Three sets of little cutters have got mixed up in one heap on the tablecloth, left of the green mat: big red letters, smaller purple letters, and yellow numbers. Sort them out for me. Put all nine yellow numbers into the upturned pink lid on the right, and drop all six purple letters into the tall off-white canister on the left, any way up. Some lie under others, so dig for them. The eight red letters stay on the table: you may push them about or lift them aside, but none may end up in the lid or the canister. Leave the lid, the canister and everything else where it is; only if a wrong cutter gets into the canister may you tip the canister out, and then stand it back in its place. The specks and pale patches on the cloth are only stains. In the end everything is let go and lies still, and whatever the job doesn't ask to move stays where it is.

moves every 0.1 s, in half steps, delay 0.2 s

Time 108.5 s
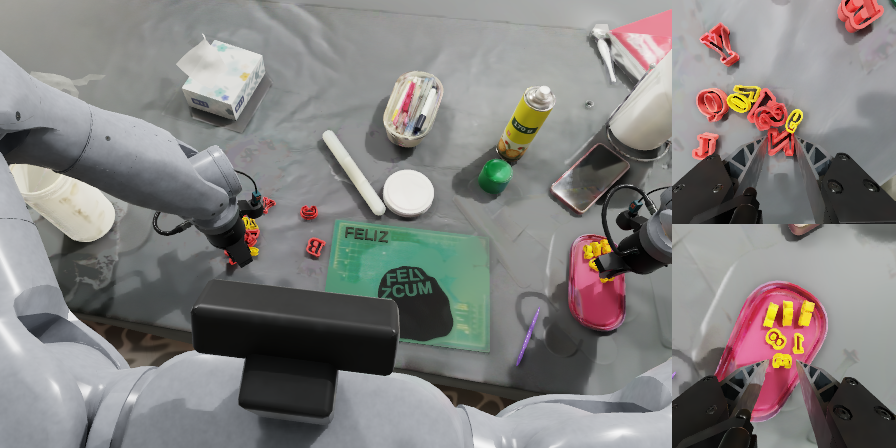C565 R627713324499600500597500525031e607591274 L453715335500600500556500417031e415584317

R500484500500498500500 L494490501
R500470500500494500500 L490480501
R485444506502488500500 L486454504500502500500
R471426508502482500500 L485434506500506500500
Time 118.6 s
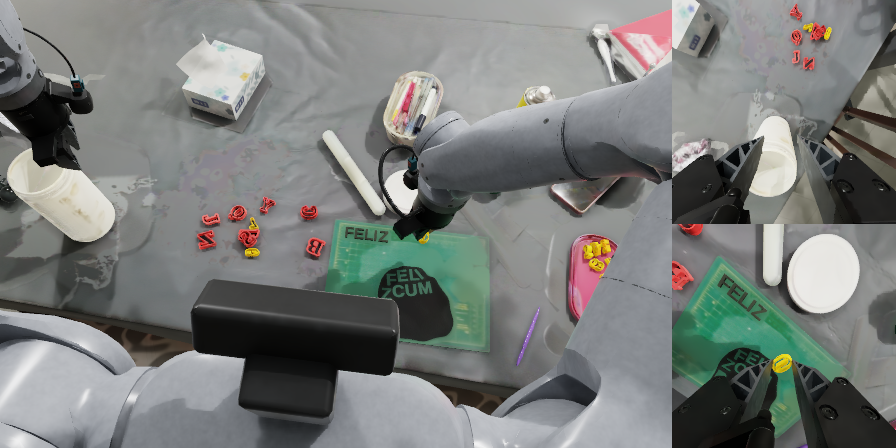C565 R547700336500600500586500551021e579574299 L399661352500600500528500404039e397556287

R635498481500532502500e587512429
R633500481500534502500
R635502481502534500500
R633502481502532502500
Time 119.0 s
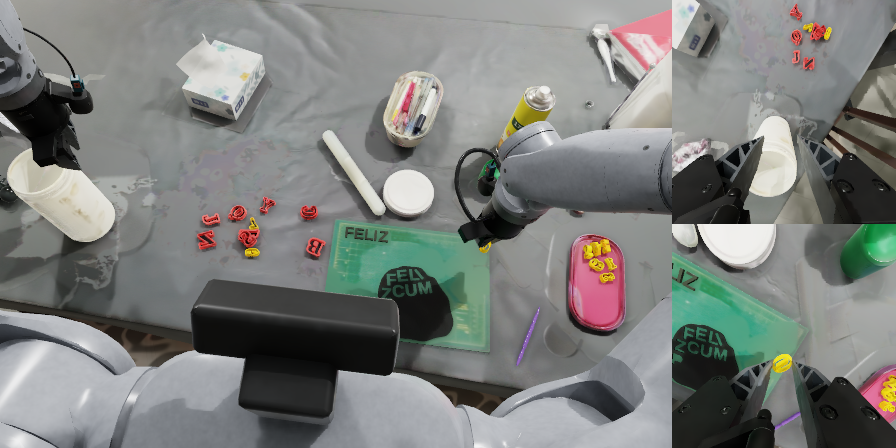C565 R575700332500600499595500531021e594575287 L399661352500600500528500404039e397556287

R633514481500532502500
R633524483502532500500
R620534479500530500500
R608542478500528500500
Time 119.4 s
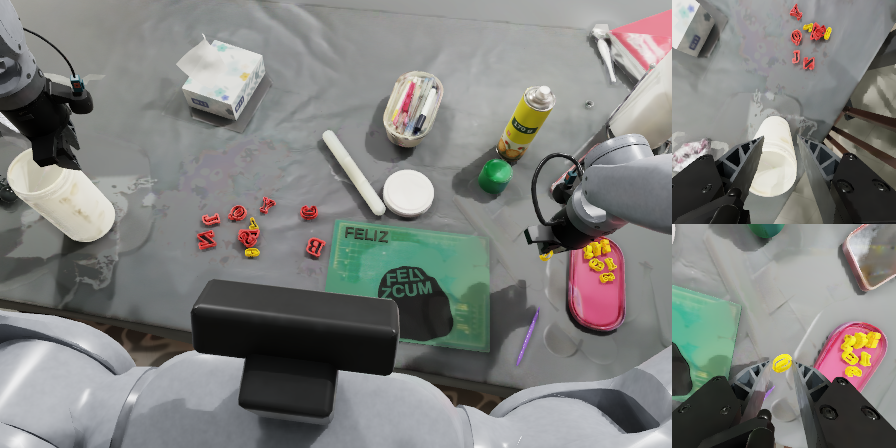C565 R602702329500600501600500510021e602578278 L399661352500600500528500404039e397556287

R574534483500518500500
R546526485498512500500
R520514495
R506506497
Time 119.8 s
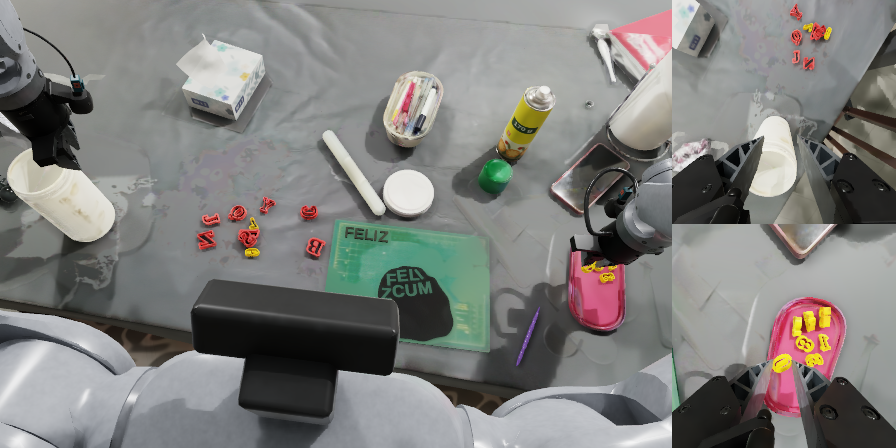C565 R618708326499600500600501495021e605584277 L399661352500600500528500404039e397556287

hold
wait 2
R496506503
R496514501
R500518500
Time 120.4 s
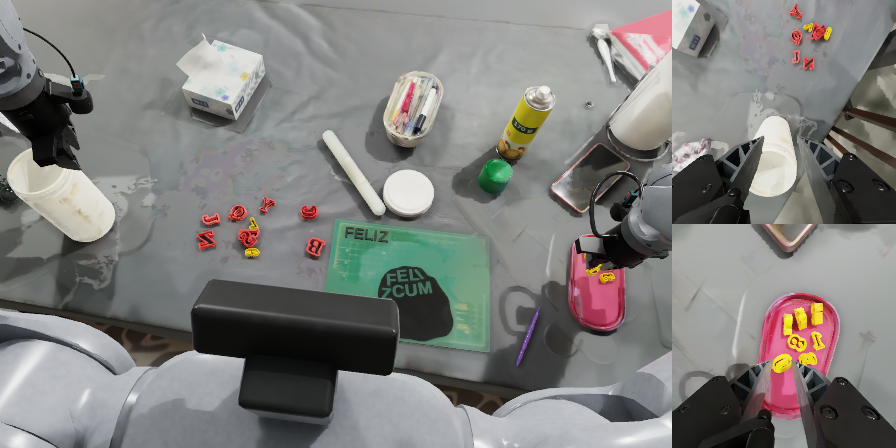C565 R618709326499600500600501494021e605585277 L399661352500600500528500404039e397556287

R500518500
R500510500500498498514
R498502500500498500508
hold
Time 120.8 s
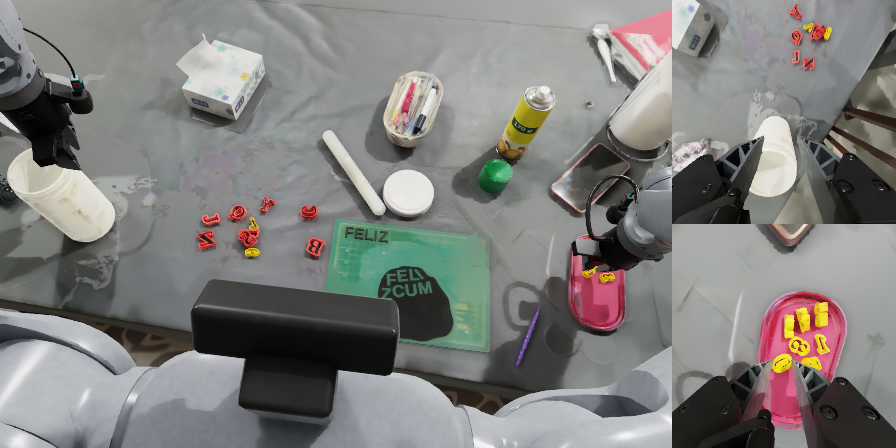C565 R619713325500600500600500494026e605587278 L399661352500600500528500404039e397556287

hold
R502482502
R500466502
R479450505502496500500
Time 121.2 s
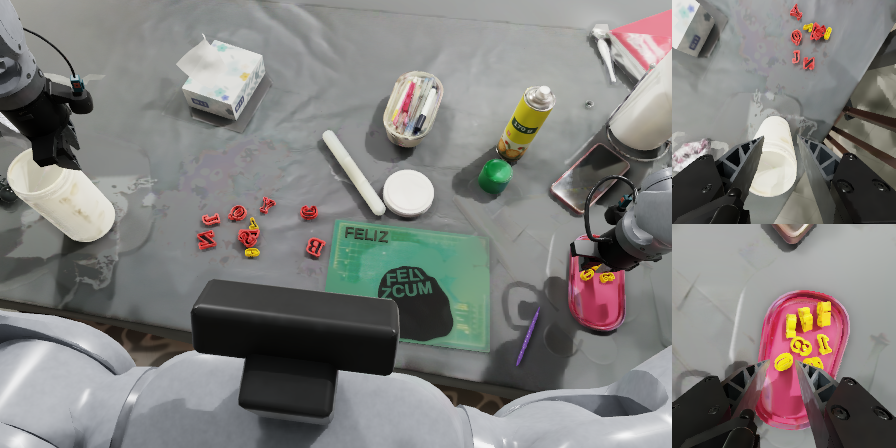C565 R618711325499600500600501495029e605585277 L399661352500600500528500404039e397556287

R459442508502494500500
R417462516502492502500
R386486521500492502500
R363498520498488502500
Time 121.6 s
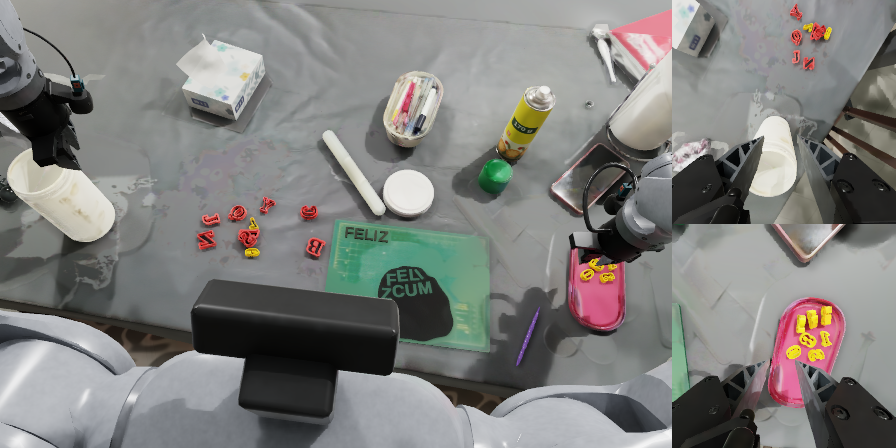C565 R610703327500600501600500498029e604580276 L399661352500600500528500404039e397556287

R361502520500486500500
R361506516500488500500
R361506516498488500500
R363506516498486500500e456512557
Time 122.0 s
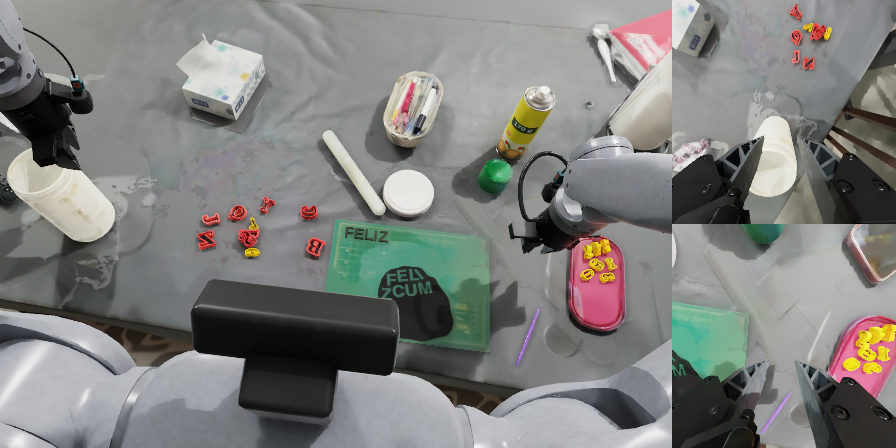C565 R583702332500600501600500504029e598578284 L399661352500600500528500404039e397556287

R363506516498486500500e450516558
R361508514498488502500
R361508516500486500500
R361508516500486500500
